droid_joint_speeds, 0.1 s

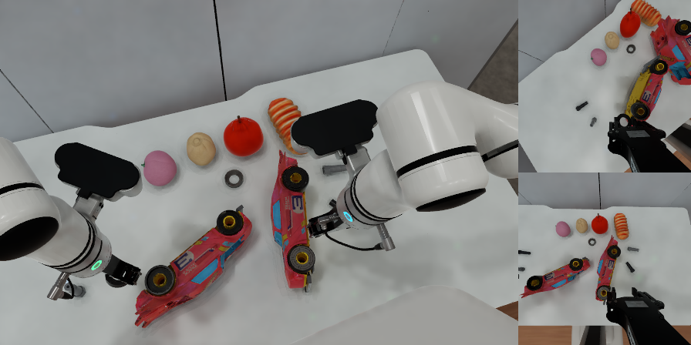R joints 63 88 -128 -115 65 101 85, 284 -114 172, 18 0 -98, 1 -100 0, 46. L joints -56 -69 141 102 -76 -75 -31, 315 213 144, 9 3 -99, -61 -79 -8, 37. Camera 122 48 748, 43 -12 -89, -28 -96 0

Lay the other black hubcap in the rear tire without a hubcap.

[0.00, 0.00, 0.00, 0.00, 0.00, 0.00, 0.00, 0.26, -0.03, -0.03, 0.02, 0.17, -0.01, -0.06, -0.08, 1.00]
